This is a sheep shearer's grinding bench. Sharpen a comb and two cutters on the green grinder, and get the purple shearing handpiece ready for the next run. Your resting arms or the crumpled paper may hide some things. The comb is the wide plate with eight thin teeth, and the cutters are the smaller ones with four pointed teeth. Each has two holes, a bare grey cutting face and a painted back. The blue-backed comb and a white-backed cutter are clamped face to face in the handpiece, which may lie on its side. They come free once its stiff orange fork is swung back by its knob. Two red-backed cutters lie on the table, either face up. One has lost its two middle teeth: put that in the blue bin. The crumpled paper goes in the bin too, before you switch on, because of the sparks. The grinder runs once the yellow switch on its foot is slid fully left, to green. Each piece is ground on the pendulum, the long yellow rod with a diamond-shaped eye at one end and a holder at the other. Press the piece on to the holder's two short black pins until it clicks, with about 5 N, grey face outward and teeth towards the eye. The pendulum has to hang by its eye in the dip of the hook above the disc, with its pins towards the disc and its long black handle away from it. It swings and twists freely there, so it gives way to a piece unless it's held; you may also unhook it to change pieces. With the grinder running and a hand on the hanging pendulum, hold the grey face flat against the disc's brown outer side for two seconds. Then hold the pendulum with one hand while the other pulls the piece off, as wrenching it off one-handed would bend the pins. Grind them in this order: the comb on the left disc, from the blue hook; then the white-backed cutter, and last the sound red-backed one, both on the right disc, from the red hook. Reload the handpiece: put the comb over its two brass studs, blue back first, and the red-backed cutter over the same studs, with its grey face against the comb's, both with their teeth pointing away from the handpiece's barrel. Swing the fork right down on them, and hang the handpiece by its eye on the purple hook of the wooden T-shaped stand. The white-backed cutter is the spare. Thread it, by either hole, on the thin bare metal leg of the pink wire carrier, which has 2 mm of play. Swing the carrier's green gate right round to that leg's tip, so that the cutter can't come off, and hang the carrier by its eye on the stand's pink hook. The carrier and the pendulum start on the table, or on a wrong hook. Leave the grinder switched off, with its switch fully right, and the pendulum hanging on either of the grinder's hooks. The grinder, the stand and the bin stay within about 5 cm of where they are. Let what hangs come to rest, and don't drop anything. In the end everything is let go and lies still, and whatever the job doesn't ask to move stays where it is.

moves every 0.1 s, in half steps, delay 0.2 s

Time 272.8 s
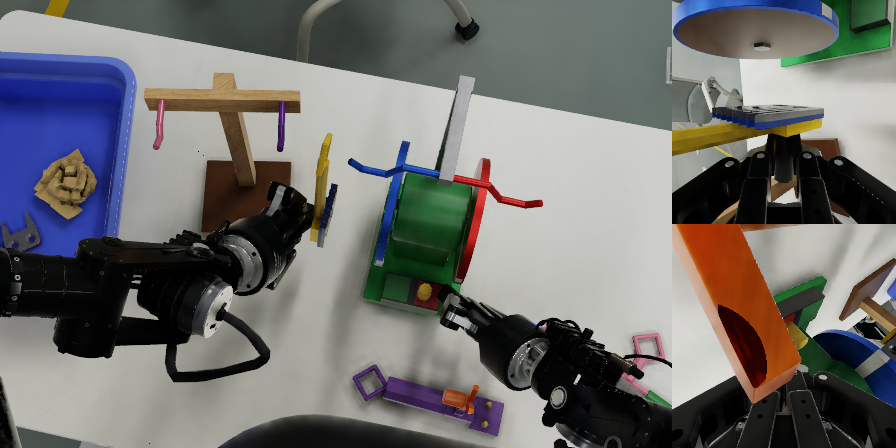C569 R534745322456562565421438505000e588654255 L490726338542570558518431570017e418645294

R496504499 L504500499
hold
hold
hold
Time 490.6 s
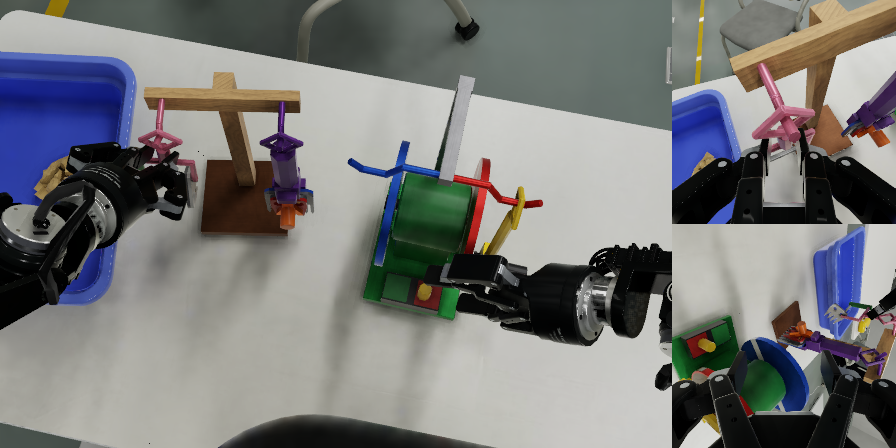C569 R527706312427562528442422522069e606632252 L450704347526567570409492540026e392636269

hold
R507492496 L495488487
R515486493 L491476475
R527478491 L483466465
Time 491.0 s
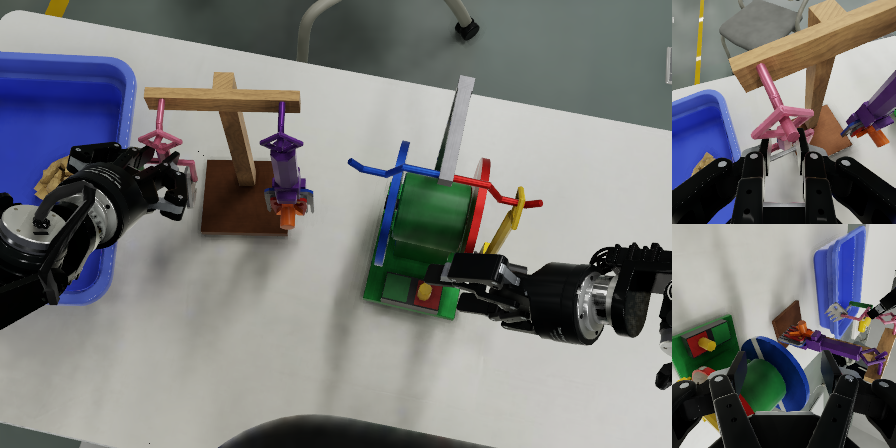C569 R527706312427562527442422522069e606631252 L450703346526567570409493541026e391635268

R533474489 L477460458
R542470487 L467472456502496498500
R545466483 L456486456504492497500
R548482474 L447506460505488495500
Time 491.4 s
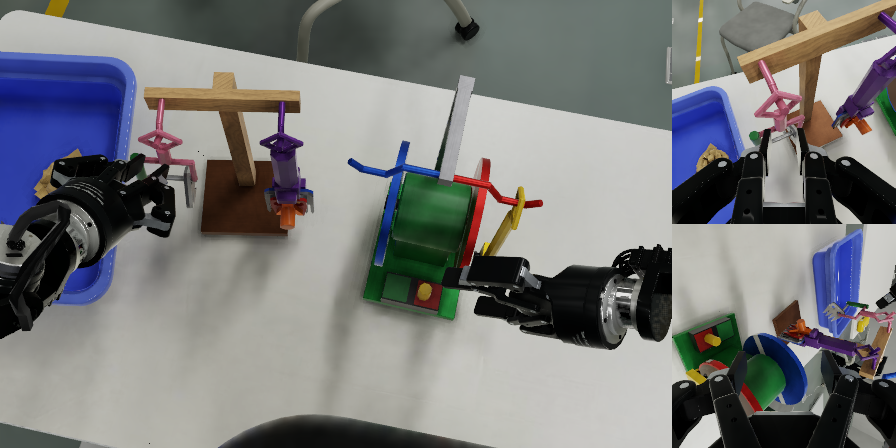C569 R532702310427562527442422522069e609628248 L448696339527566570409494541026e388627264

R546498466502504498500 L442518465507488493500
R541512459499506496500 L443524469505488493500
R536518458498506498500 L446524474505488493500
R526516466 L460518482503490495500
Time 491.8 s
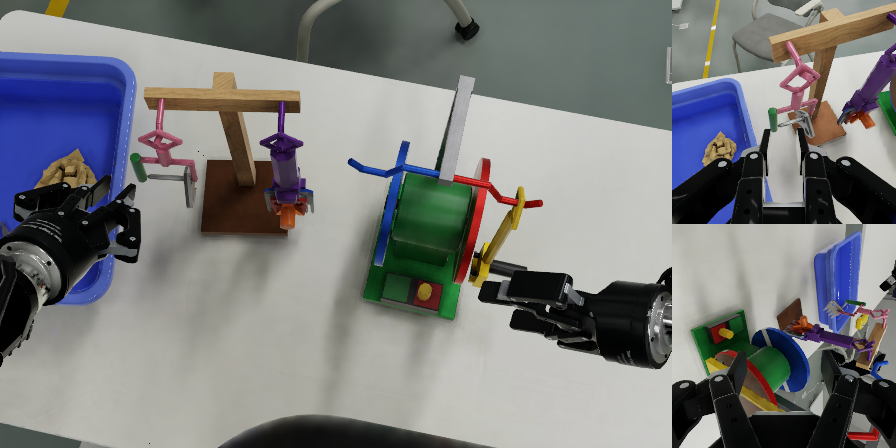C569 R541699304427563528441422522069e614624242 L439696333526560576406498534026e386619258

R520514476498504498500 L468514484502494498500
R510506488 L482506493
R505504493 L489506496
R502502498 L496500501
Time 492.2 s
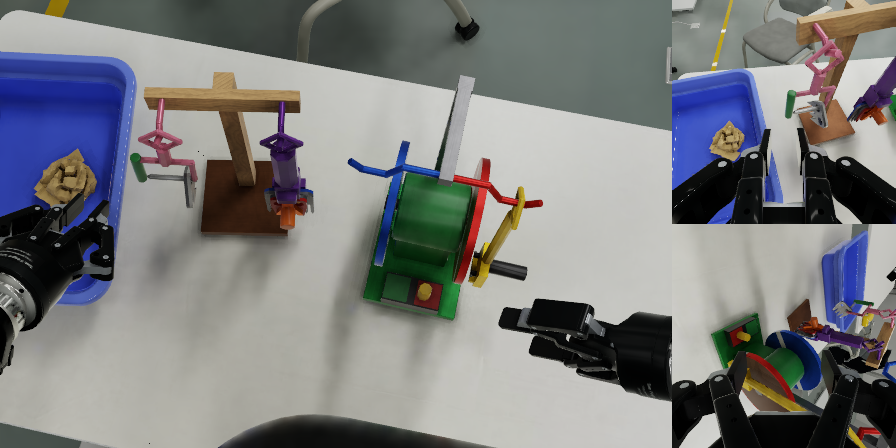C569 R545702299429563530442423525069e616623237 L433699329524557579404501529026e386617256

hold
hold
hold
hold
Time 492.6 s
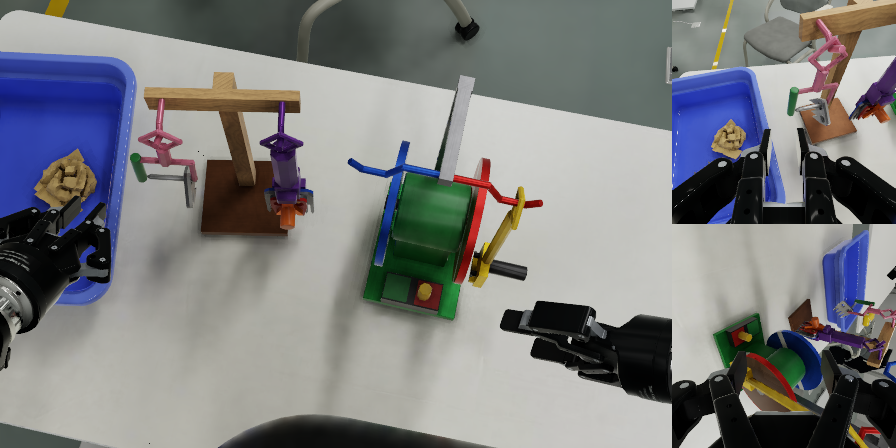C569 R545702298429564530442423525069e616623236 L432699329524557579404500528026e386617256

hold
hold
hold
hold
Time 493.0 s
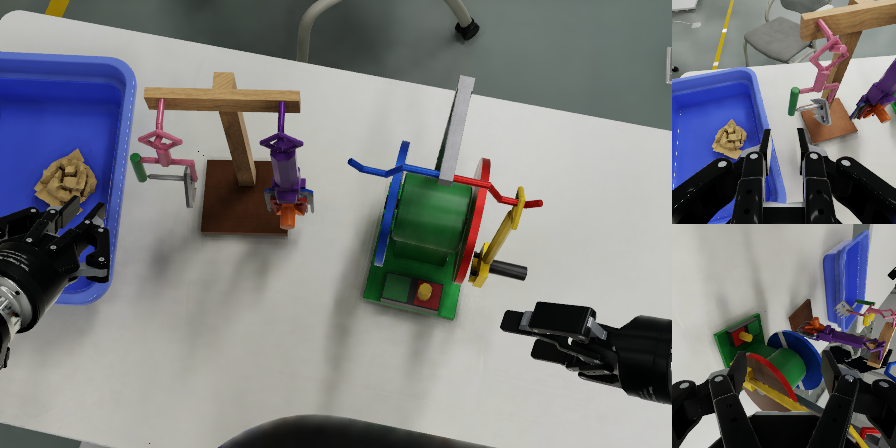C569 R545702298429564530442423525069e616623236 L432699329524557579404500528026e386617256

hold
hold
hold
hold
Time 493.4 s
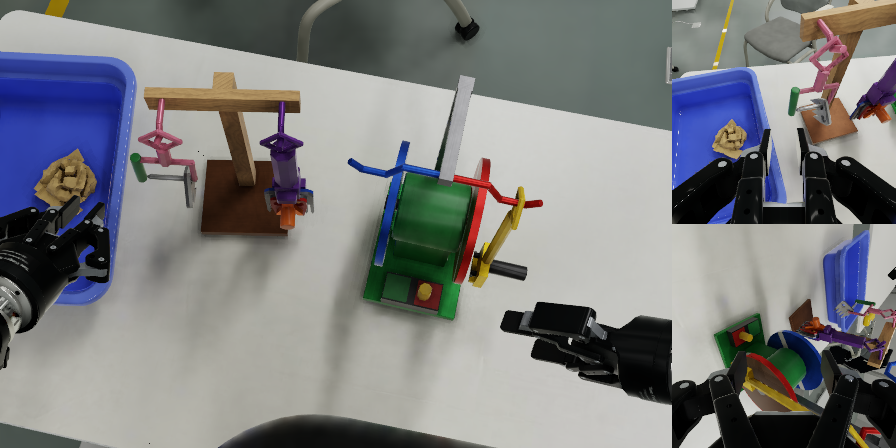C569 R545702298429564530441423525069e616623236 L432699329524557579404500528026e386617256

done
